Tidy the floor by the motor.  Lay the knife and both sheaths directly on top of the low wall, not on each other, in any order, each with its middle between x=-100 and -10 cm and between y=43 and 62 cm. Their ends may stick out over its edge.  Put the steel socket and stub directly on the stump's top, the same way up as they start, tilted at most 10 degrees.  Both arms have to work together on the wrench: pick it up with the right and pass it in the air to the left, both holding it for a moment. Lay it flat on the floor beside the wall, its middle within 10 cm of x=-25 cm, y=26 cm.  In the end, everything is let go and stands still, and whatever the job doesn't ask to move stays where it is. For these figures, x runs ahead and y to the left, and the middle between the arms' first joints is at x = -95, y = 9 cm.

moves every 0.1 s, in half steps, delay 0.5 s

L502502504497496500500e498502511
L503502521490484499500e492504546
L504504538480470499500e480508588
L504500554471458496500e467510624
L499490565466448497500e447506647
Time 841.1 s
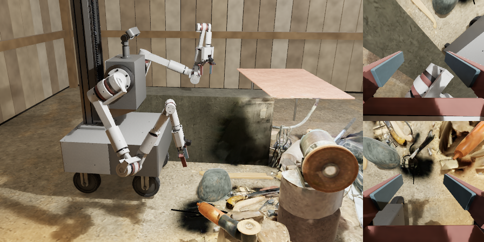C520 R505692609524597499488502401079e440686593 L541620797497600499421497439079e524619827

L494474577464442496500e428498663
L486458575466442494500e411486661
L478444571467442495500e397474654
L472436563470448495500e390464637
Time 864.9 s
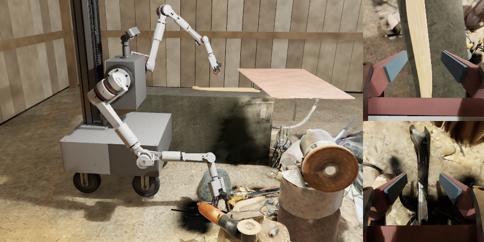C520 R557770610525590464419499441065e450688624 L571636828536591480476489404068e472511829

R501542498
R502538494
R502526494
R500516497
R500506500
hold
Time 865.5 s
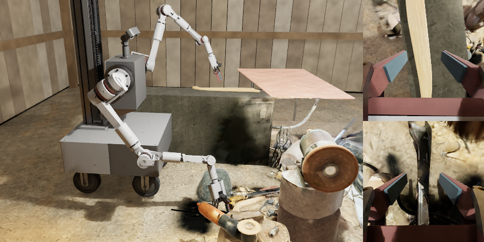C520 R557778610526590464419500441065e451688625 L571636828536591480476489404068e472511829

hold
hold
R500500500502500501460
R501500498500500500460
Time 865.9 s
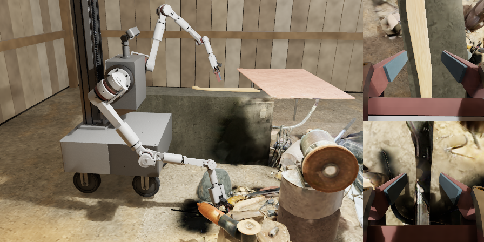C520 R557780609525590464419499441065e452687625 L571636828536591480476489404068e472511829

R501500498500500500460
R499500502502500501465
R493506502502500501472
R497500500500500500472
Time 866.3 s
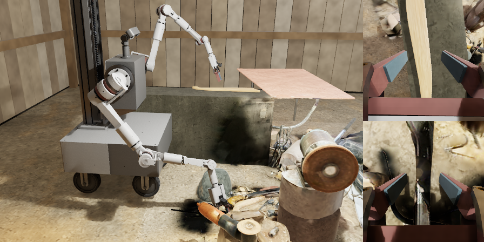C520 R558780610525590465419500441055e453687625 L571636828536591480476489404068e472511829

R499500502500500500472
hold
hold
hold
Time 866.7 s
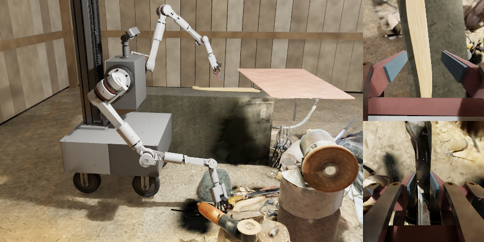C520 R559779609526590464419500441029e453687625 L571636828536591480476489404068e472511829

hold
R496472499 L497498479500506500493
R494442500 L493498459501512498493
R492410503 L486496433503518497494
R493382508 L482492411503522497500
R490390518500484500490 L480490398504526495500
R489404528500468500490 L479490392504528495500
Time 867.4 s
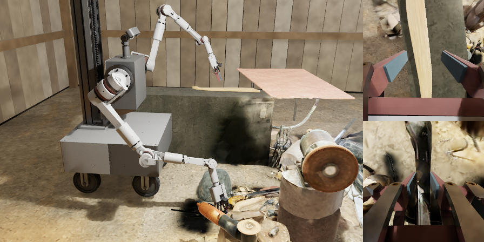C520 R557778610525590465419499441029e452688625 L571636828535591480476489404067e471511828

R485418532500454497490 L477492388504528495500
R486426535500440497490 L477492388504528495500
R483428538500438500490 L477500388504528495500
R483424541500440500490 L478506391504528495500
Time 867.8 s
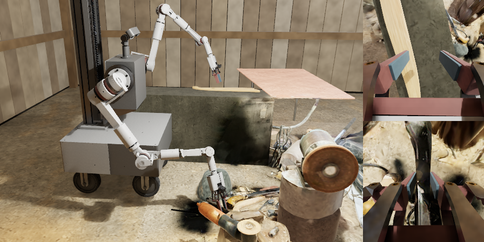C520 R554756613526590466422499437028e447690622 L567635809534591477460491409061e469510824

R484424547500440497490 L473516390504530498500
R484426549500438497490 L475524391505530497500
R484434555500438500490 L475536394503536497500e541520501
R489438559500438497490 L472546397500542500500e558530516
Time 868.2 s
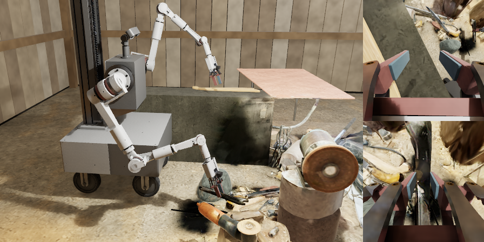C520 R550737623538591483461499408028e440692613 L562634782532590472439497421061e467509817

R489446567500438497490 L471556401499542502500
R490452570500440500490 L473562408499540502500
R492458577500438500490 L471570411500538503500
R494464584501438498490 L471574414500536500500
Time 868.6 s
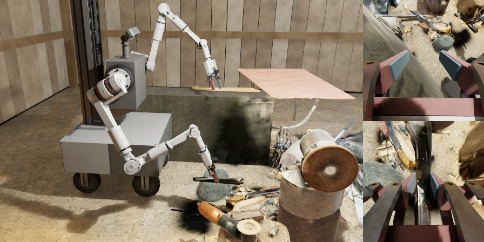C520 R546724633542591501503500400028e440690605 L557639762527591468423500436061e472511813

R494474590500438497490 L472576416500536500500
R496478597500438497490 L472576416500538503500
R495480598500440500490 L473576418500538503500
R493482600500438500490 L474578420500538500500
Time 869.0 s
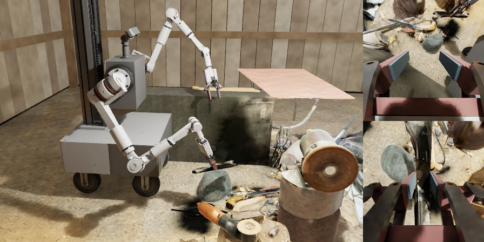C520 R543714652535591524555501416028e448686602 L551653740514591460406500466061e487521812

R496482594500442500490 L475578425500534500500
R497482587500448500490 L478578431500530503500
R498486564501462498490 L485578444499516502500
R499490544501476498490 L489578454
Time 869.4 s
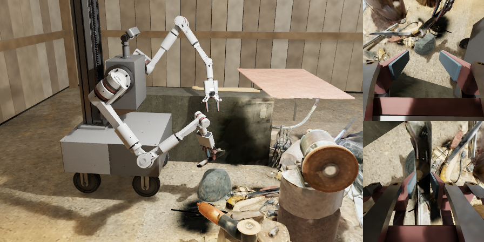C520 R541710670522591536584500446028e458681605 L547667724504591458400500490061e500533805

R500496521500488500490 L490574460
R502496507 L492574464
L494560474
L494546479
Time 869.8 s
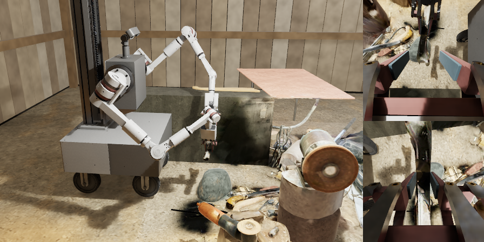C520 R540707689506590543599501485028e469675612 L542685708495590457401500511061e510550794

L496526489
L498508499
hold
hold
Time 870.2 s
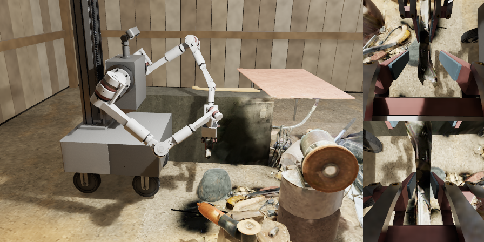C520 R540707690504590543599501488028e471674614 L541699702495590458401499511061e514560788

hold
L499508492
L500518484
L499522483
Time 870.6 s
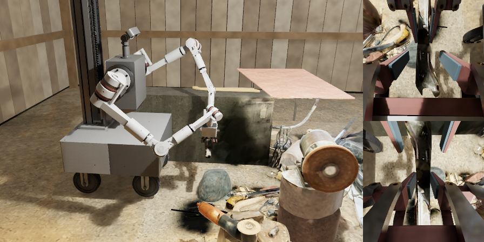C520 R540707690505590543599501488028e471674614 L541702700495590458401499511061e515564786

L499522483
L499518486
L498512490
L498506496
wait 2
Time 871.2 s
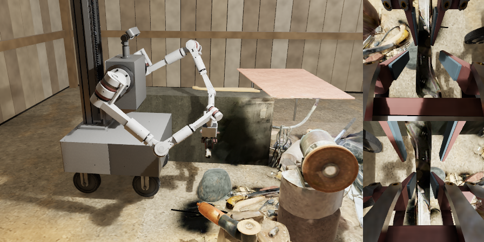C520 R540707690505590543599501488028e471674614 L541705697495590457401500511061e516566784

hold
L500500500502500501460
L500500500502500501460
L500500500501500498460
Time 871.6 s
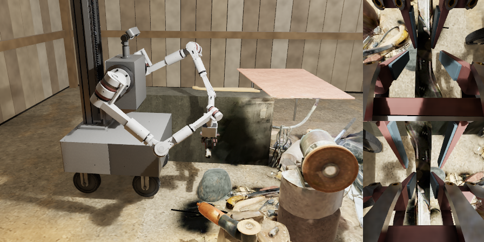C520 R540707690505590543599501488028e471674614 L540707696495590457401499512061e516568782

L500500500500500500463
L500498500500500500463
L499500502500500500463
hold
hold
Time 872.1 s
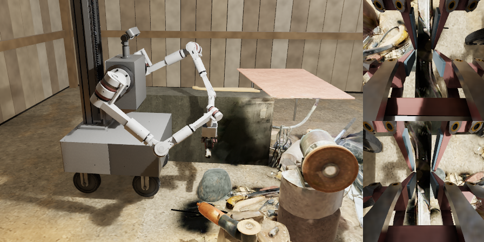C520 R540707690504590543599500489028e471674614 L540707695495590458401499511037e516568782

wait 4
L500502503500500500514
L502502507500500500507
L500500506500500500505
hold
hold
hold
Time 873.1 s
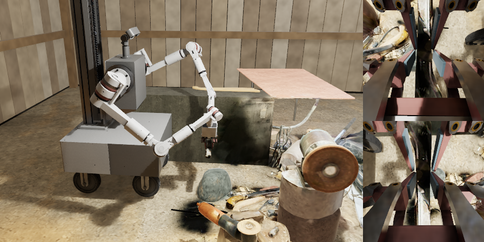C520 R540707690505590543599500488028e471674614 L540706695494590457401499511037e516568782

L500500500500500500460
L500500500500500500460
L499500502500500500468
L500500500500500500468
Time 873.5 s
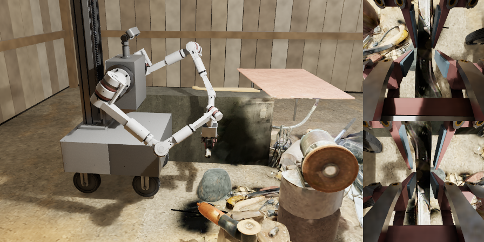C520 R540707690505590543599501488028e471674614 L541707696495590457401499511044e516568783

L500500500500500500468
hold
hold
hold
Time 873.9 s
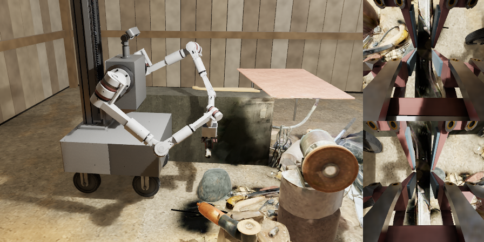C520 R540707690505590543599501488028e471674614 L541707696495590457401499511032e516568783

hold
hold
hold
R500500500500500500522
R500500500500500500522
R500500500500500500519
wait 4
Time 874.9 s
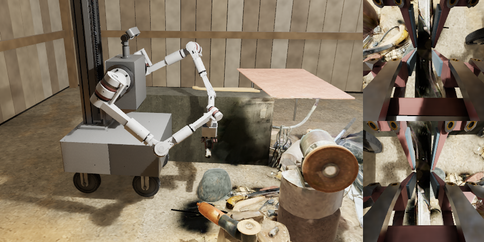C520 R540706691505590543599500488045e471674614 L540708698494591458401499511032e516568783

R499474489
R497446479
R506430460500508500500
R513426442500514500500
R524464426500536503500 L505502507500492500490
R535502414500558506500 L508504515500482500490
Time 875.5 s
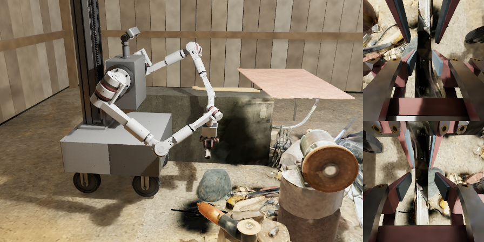C520 R540702689504590543599501489049e473672613 L540708697494591458401499511032e516569783

R537522411499562507500 L513504527500470500490
R536530412499562507500 L518506537500460500490
R536540425501562508500e467526495 L522508545502450501490
R537548439501562508500e471526509 L522510551502444501490
